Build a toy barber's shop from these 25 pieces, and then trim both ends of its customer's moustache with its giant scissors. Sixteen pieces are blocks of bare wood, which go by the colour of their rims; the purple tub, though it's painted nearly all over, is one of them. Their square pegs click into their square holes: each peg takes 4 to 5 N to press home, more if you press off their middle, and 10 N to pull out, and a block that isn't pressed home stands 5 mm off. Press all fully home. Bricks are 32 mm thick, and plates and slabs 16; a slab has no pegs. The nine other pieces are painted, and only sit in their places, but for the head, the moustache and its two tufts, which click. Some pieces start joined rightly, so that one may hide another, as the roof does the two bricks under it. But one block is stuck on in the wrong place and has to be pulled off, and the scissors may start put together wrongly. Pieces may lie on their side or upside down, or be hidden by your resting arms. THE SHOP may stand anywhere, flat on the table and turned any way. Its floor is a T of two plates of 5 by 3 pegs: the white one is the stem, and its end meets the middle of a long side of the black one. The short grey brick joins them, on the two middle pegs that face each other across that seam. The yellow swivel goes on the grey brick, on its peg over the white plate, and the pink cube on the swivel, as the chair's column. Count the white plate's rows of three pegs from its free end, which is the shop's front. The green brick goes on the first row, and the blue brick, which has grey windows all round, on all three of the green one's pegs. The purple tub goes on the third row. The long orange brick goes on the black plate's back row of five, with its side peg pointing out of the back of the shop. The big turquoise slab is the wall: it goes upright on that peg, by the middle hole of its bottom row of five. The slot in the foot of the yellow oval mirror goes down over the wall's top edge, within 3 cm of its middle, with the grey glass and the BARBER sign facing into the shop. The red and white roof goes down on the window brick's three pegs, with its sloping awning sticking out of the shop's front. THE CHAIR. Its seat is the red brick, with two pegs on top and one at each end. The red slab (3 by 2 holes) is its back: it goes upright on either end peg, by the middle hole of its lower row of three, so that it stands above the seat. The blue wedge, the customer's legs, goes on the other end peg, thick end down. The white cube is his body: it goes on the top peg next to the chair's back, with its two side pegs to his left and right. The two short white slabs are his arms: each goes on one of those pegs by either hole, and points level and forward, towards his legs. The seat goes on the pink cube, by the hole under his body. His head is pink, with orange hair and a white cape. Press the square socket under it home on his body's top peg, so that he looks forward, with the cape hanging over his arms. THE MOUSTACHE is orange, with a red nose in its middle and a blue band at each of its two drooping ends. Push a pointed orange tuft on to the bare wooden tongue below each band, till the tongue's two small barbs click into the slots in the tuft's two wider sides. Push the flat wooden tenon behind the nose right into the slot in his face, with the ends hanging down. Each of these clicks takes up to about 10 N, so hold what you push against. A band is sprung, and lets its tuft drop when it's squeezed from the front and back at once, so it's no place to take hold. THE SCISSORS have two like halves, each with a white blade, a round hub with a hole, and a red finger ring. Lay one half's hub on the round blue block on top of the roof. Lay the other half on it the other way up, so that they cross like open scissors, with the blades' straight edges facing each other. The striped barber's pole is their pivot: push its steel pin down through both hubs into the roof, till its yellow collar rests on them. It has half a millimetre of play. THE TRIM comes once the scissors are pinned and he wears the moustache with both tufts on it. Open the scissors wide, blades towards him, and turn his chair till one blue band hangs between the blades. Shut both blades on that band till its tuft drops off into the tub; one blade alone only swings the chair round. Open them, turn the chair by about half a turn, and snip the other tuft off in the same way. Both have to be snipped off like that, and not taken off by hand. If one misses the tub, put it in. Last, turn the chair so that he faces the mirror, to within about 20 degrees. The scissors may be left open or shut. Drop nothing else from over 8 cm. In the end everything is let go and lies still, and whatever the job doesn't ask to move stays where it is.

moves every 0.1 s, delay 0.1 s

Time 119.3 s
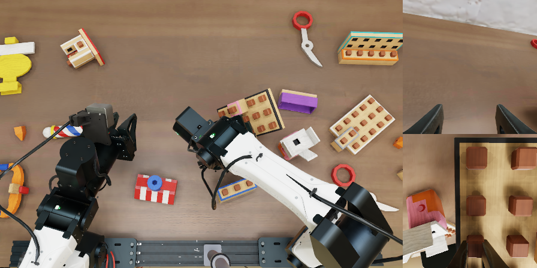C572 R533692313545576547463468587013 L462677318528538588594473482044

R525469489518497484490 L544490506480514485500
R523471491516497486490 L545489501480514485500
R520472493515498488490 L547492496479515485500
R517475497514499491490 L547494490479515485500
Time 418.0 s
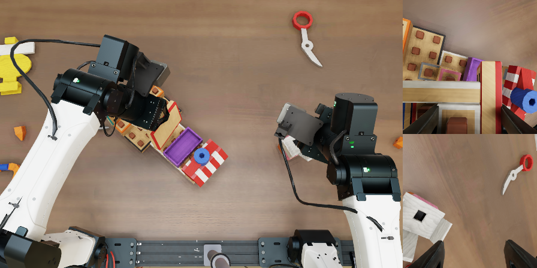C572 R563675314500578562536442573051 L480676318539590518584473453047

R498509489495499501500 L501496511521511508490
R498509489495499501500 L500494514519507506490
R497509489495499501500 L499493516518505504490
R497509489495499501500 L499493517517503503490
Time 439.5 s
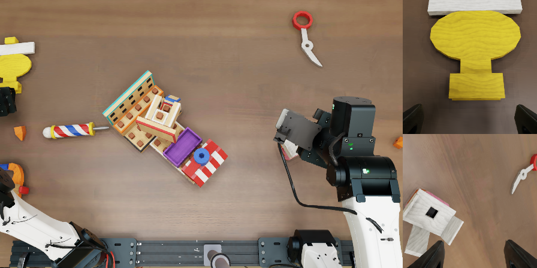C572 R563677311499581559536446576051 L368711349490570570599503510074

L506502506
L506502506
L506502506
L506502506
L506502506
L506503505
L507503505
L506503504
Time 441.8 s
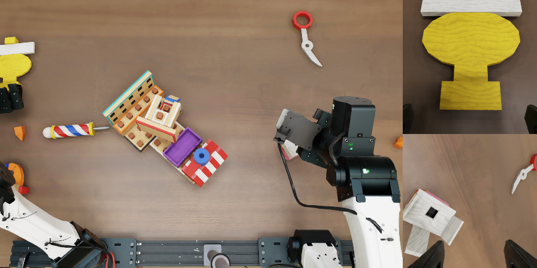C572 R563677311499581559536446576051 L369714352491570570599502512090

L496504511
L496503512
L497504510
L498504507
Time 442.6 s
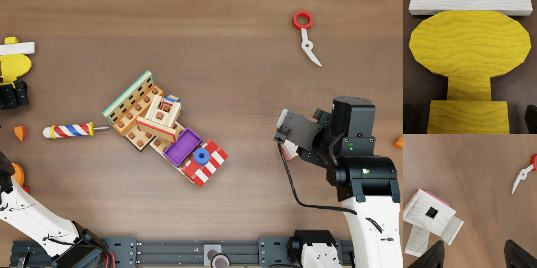C572 R563677311499581559536446576051 L369720357490571570599501512091

L500501504
L500499502
L499498502
L499498502
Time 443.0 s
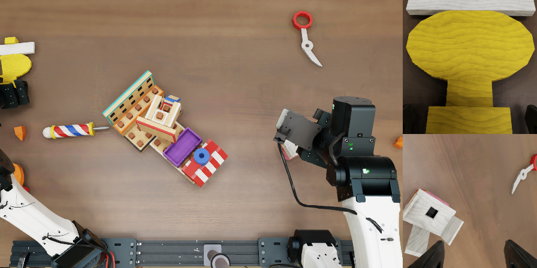C572 R563677311499581559536446576051 L369721358491570570599501512091

L499498501
L499498501
L500498501
L500498501
L499498501
L499498501
L499498501
L499498501
L500498501
L500499501500501500460
L500499501500501500460
L500499501500501500468
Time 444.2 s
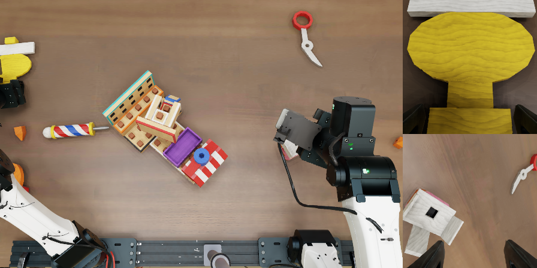C572 R563677311499581559536446576051 L368720358490570571599501512064

L501500500500501500484
L501500500500500500485
L501500500500500500485
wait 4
R495497501498501505513 L503485498498500499490
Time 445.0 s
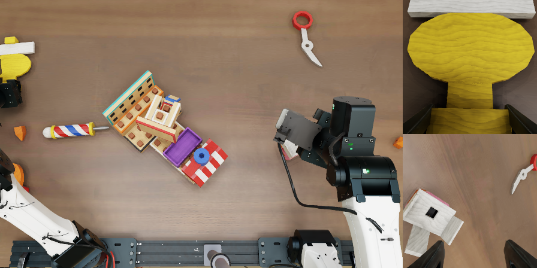C572 R563677311499581559536446576051 L368720358490570571599501512056

R490493502496502510513 L505470495497500498490
R490493502497502510508 L505470495497500498490
R488489502496503513500 L514462500503501496490
R486488500495503514500 L520456508510501496490
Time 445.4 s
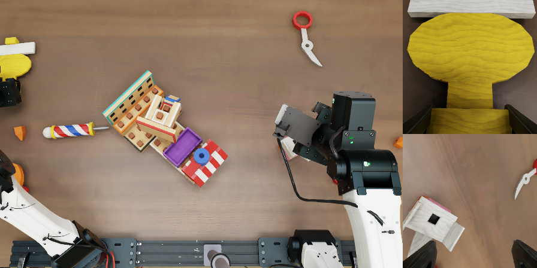C572 R561676312494582557539450577064 L370718357492573568599499512056

R485487501493503516500 L525451513514502495490
R482487501493503517500 L532450514516502493490
R481488499492503518500 L535450515517502492490
R480487499491503519500 L536451515518501490490
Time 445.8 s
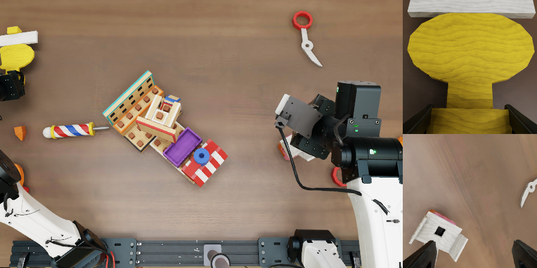C572 R557672314484583553546458578064 L377709360497568573599493512056

R480486499491503519500 L537450513518501489490
R480486499491503520500 L537449512518501489490
R479487498490503520500 L537448510518502489490
R479486498490503520500 L538448508518502489490
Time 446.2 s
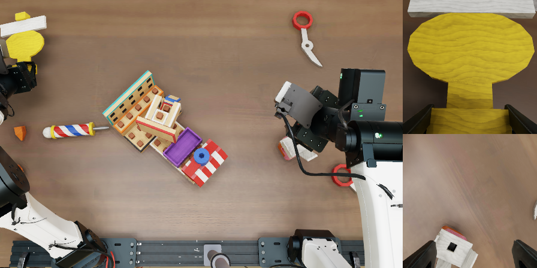C572 R552669316474583549552469579064 L387702363503560580598482510056

R479485499490502520500 L539449506518503488490
R479485499490502520500 L540449504518503488490
R479485498490503520500 L540449502517504487490
R479485498490503520500 L540450500517505487490
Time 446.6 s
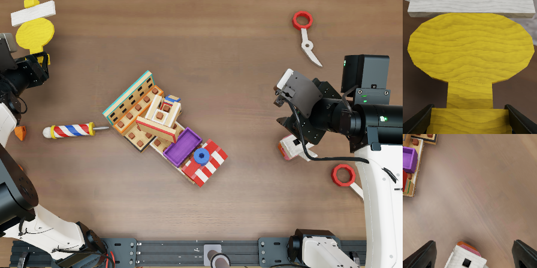C572 R546665317459580543558486580064 L401692365512548587594467506056

R479484498490503520500 L539450498516506487490
R479483499490502521500 L540451495516506487490
R479483499489502521500 L540452492515507487490
R479483499489502521500 L541453490514507487490
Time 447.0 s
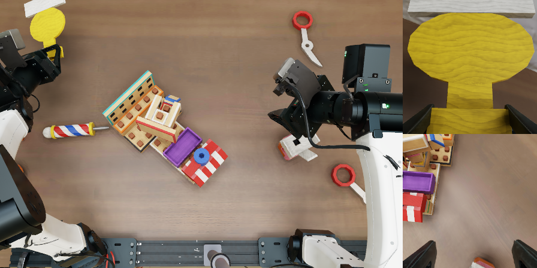C572 R542662318449576540561499580064 L411684365521539590589455499056

R477481502491501521500 L540453488514508487490
R475478504493501521500 L540454486514509487490
R474477507495500520500 L539456484513509488490
R476477507495500520500 L539458482512510488490
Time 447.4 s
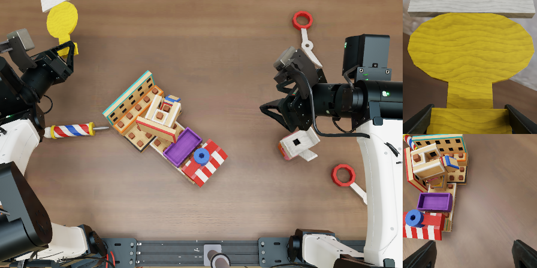C572 R536657320436568535561517578064 L425675361533526591580441489056

R476477506494500521500 L540458479512510487490
R477478504493500520500 L538460478511510488490
R477479503492500521500 L538461475510511488490
R477480503491500521500 L537462473510512488490
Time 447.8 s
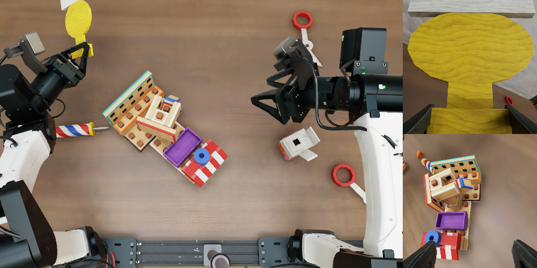C572 R531654322427559533558529576064 L435669357542517589571432480056

R478482503491500520500 L535464472510511488490
R478482501491500520500 L535466470509512488490
R478482499491500521500 L536467468508513488490
R479482498491500520500 L534468468508512489490
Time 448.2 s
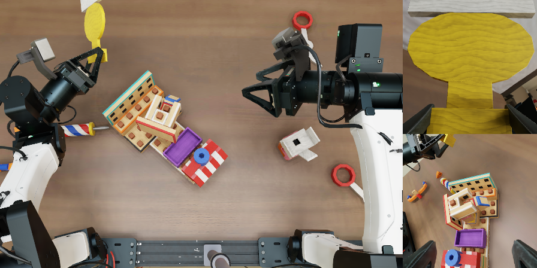C572 R525649324417547531552545572064 L448662349555507584556423469056

R480479498491500521500 L533468465508513489490
R479474498493500521500 L532470463507513489490
R481474498494499519500 L528472465506512490490
R482474499495499518500 L528473463506513490490
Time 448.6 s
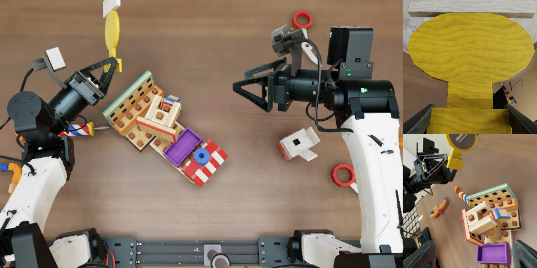C572 R520646324411534529544561566064 L458656340565498576542418462056

R484475500495499517500 L527474461505514489490
R485478499495499516500 L525478463505513490490
R486478499496499515500 L525478460504513491490
R487477500497499514500 L524479458504514491490
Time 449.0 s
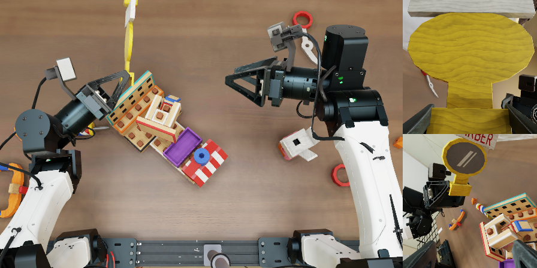C572 R516643325407523528535571561064 L466652330574490566527414457056

R489478500498499512500 L521480459504513492490
R489478503497500512500 L520482458504514492490
R489478505497502513500 L520485456502514491490
R491481503498502510500 L515487465503511493490
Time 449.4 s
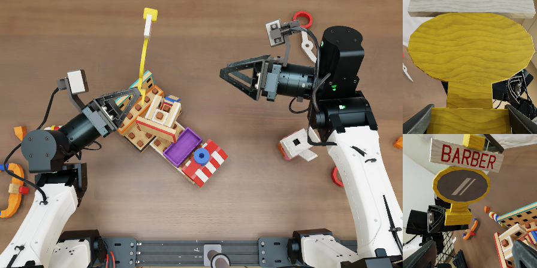C572 R512640327405513528527578556064 L474649319582484555512411455056

R490480503498502511500 L513488465503510494490
R490478504498502512500 L511489467503510495490
R492483503498502510500 L508493472502508497490
R491481504498502511500 L507493474503507497490
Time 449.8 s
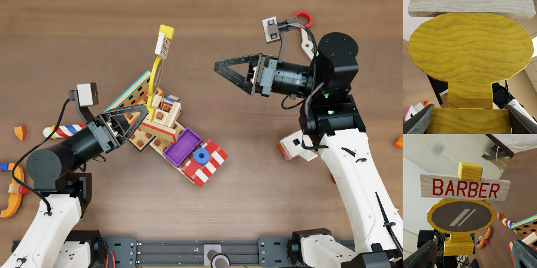C572 R509637327404505528519584551064 L478647310587480545502410456056

R491480505497502512500 L506495476502506497490
R487483506497502513500 L505496480502504498490
R487485508496502512500 L502496486503502499490
R489487508497503510500 L499495492504500499490
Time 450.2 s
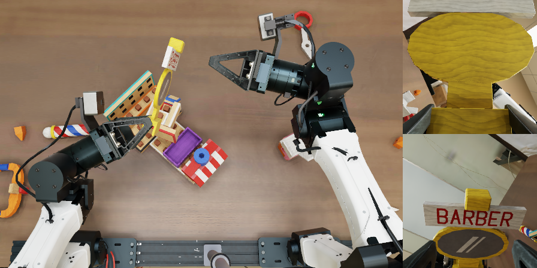C572 R506633328404496527511587548064 L480646305589478540497410457056

R491488507499503507500 L499498495
R492491506500503505500 L499498495
R492495507500503503500 L499499496
R491496508500503503500 L499499496
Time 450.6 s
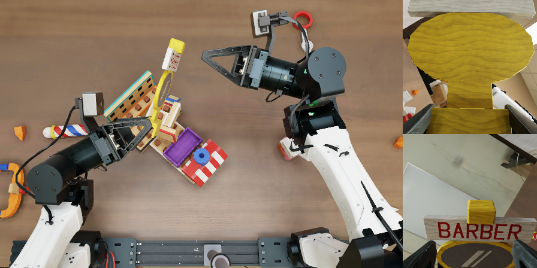C572 R503630328404491528505588546064 L480646304589477539496410456056

R491496508501503502500 L498499496
R493494507501503502500 L498499496
R496493506502503502500 L498499496
R499492506502503502500 L498500497
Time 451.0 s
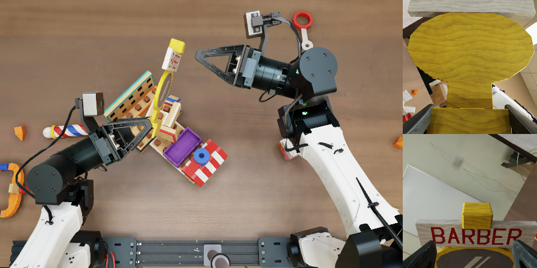C572 R500631329404491528505589545064 L480646304589477539496410457056

R499492505502502501500 L498500497
R499492505502502501500 L498500497
R499492505502502501500 L498500497
R499492505502502501500 L498500497
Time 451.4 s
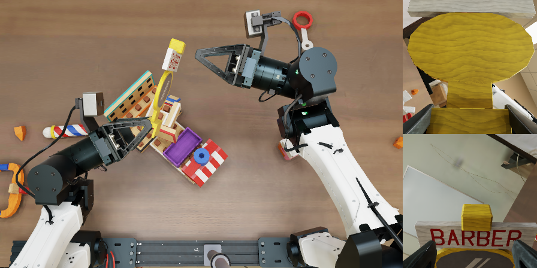C572 R500631329405491529505589545064 L480646304589477539496410456056

R499493505502502501500 L498499497
R499493505502502501500 L498500497
R499494504 L498499497
R499495503 L498498497
R499495503 L498498498
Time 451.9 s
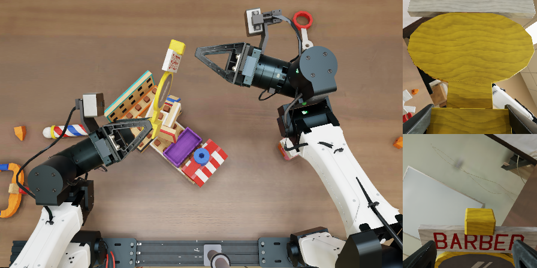C572 R500631330405491529505589545064 L480646304589477539496410456056

R499495503 L498498498
R499495503 L498498497
R499496503 L498498498
R499497502 L498498498
R499499501 L498498498
L499498498
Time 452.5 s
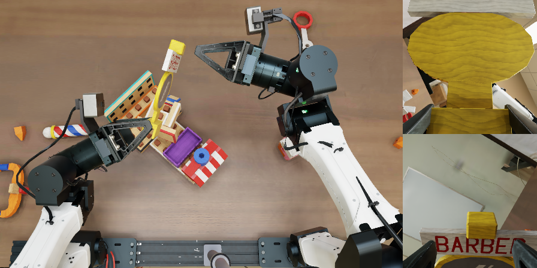C572 R500630330405490530505589546064 L480646304589477539496410456056

L499498498
R493501504500502501500 L499498498
R487503507499504501500 L498498498
R488503507499504501500 L498498498
R489500508500504501500 L498498498
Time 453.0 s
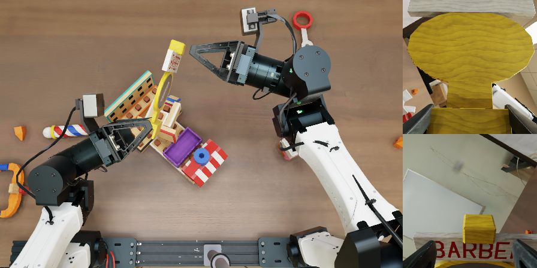C572 R498631331405490531505589545064 L480646303589477539496410456056

R492497508501503500500 L499498498
R491497507 L499498498
R491498505 L499498498
R493500504 L498498498
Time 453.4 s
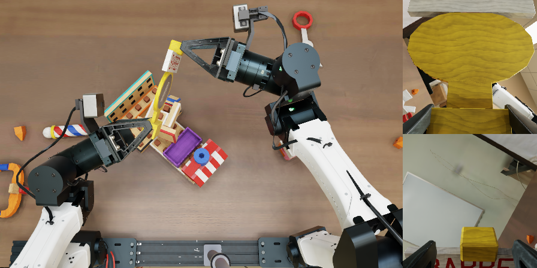C572 R494630333406489533505589545064 L480646303589477538496410456056

R493501504 L498498498
R493501504 L499498498
R492501504 L499497498
R495501503 L499497498
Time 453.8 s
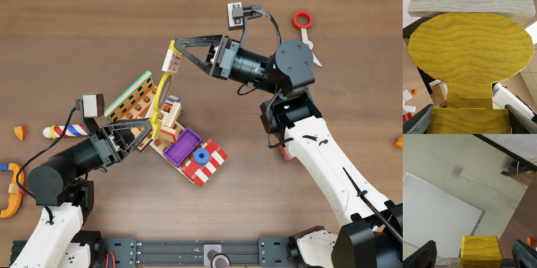C572 R492629334406489533505589545064 L480646303589477538496410456056

R498502502 L498498499
R500502502 L498498499
L499498499
R500502501 L499498499
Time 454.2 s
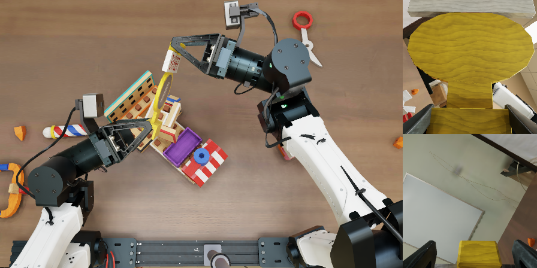C572 R491629334406489533506589545064 L480646303589477538496410456056

L499498499
L499498499
L498498499
L498498499
L499498499
L499498499
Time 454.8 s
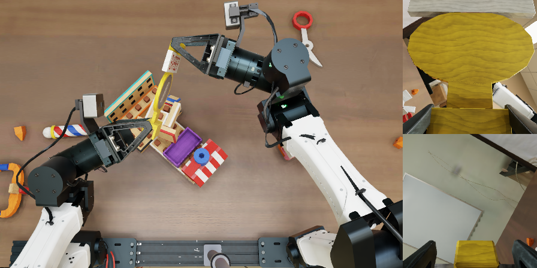C572 R491630334406490533506589545064 L480646303589477538496410456056

L499498499
L499498499
R500500500500500501460 L498498499
R500500500500500501460 L498498499
R500499500500500501467 L498498499
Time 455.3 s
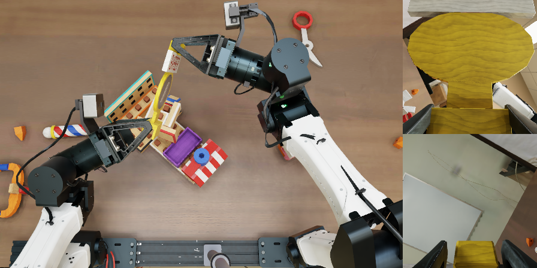C572 R491630334406490533506589545038 L480646303589477538496410456056

R500499500500500501484 L499498499
R500499500500500500484 L499498499
R500499500500500500484 L499498499
L499498499
L498498499
L499498499
L499498499
L499499499
L499499499
L499499499
L499499499
L499499499
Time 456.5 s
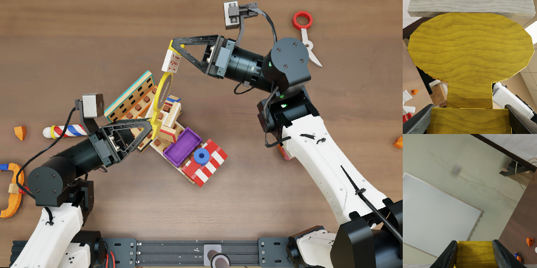C572 R490630334406490533506589545030 L480646303589477539496410456056

L499499499
L499499499
L499499499
L499499499
L499498499
hold
L499499501501500500525
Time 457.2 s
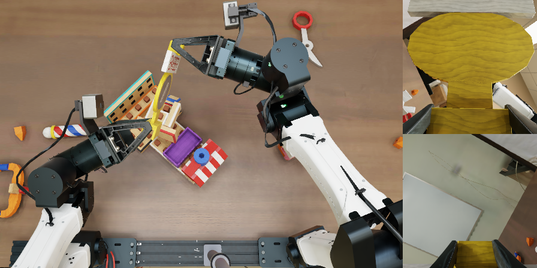C572 R490630334406490533506589545030 L480646303589477539496410456056

R500498500 L500500501500500500525
L500501501500500500518
R500498499 L500503502
R500498499 L490506504498497501500
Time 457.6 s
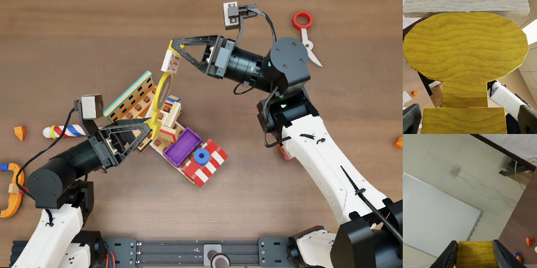C572 R490630334406491534507589544030 L480645303589476538496411454079

R500497499 L480510506497495501500
R500497499 L474511518497488502500
R500497499 L475509526497484504500
R500497499 L476511532497480507500
